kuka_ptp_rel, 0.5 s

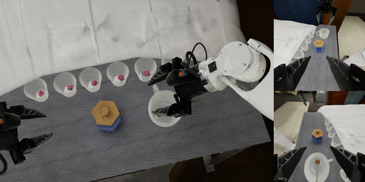R joints 37 -4 -46 -116 52 13 58, 326 -172 162, 6 74 -67, 100 -8 0, 80. L joints 86 16 -80 -132 -72 16 -38, 303 123 191, 15 -72 -68, -98 -20 0, 49. Camera 73 -65 981, 33 -7 -94, -21 -98 0

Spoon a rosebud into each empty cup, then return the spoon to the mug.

END
